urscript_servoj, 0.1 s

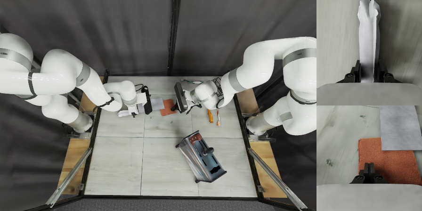R joints 2 23 -13 48 123 27 -141, 105 -32 24, -15 66 -74, 98 22 0, 0. L joints 17 2 -4 23 -5 22 7, 86 226 20, -1 3 -100, 98 21 0, 27. Camera -276 66 880, 43 0 -90, 1 -100 0
servoj([0.0275, 0.4067, -0.2284, 0.8434, 2.1542, 0.4709, -2.4696]) # right
rq_move(255) # right
servoj([0.3037, 0.0305, -0.0627, 0.3999, -0.0850, 0.3918, 0.1172]) # left
rq_move(177) # left

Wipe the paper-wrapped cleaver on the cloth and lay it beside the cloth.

servoj([0.0273, 0.4086, -0.2276, 0.8418, 2.1502, 0.4676, -2.4649]) # right
servoj([0.3025, -0.0531, -0.0636, 0.3023, -0.0932, 0.3831, 0.1153]) # left
rq_move(255) # left
